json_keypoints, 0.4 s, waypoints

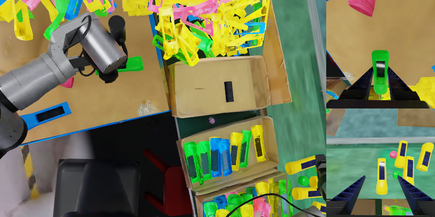R 133 -829 113, 18 -63 -76, -96 -28 0, 98. L 452 0 44, 0 -9 -100, 97 23 -2, 40. Camera 297 27 853, 4 -26 -96, 7 -96 27
{"right": {"points": [111.8, -753.8, 204.5, 189.7, -812.7, 113.2, 76.6, -845.1, 113.5]}, "left": {"points": [451.6, 10.6, 164.0, 480.9, 6.4, 43.9, 422.7, -7.3, 45.1]}}

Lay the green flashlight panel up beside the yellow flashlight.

{"right": {"points": [111.6, -753.6, 204.2, 189.7, -812.5, 113.1, 76.3, -845.2, 113.4]}, "left": {"points": [410.5, -19.6, 210.9, 417.4, -71.8, 100.6, 372.4, -70.2, 106.5]}}
